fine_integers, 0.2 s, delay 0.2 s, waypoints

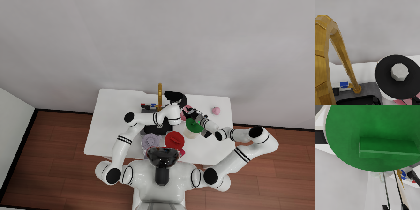R 426 -152 300, 64 50 -58, -62 79 -1, 24. L 417 -61 379, 53 -5 -85, -11 -99 -1, 61. Camera -23 16 1345, 42 2 -91, 5 -100 0
42624,-15205,30008,-7255,20944,3651,2437,41663,-6076,37856,29938,-1623,8657,6148

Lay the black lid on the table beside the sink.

42131,-14280,30594,-7090,20953,3649,0,41489,-7143,38388,29716,-2388,8285,6200
